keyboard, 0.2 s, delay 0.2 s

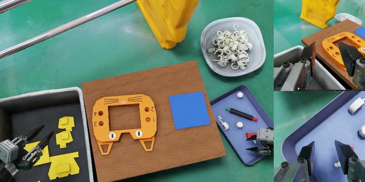R 410 1143 221, -47 88 5, 13 1 99, 34. L -257 870 206, 56 32 77, 83 -17 -53, 35. Camera 1193, 0 94 35, 100 0 0

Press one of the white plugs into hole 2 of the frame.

R> d5 r3 w20 j2
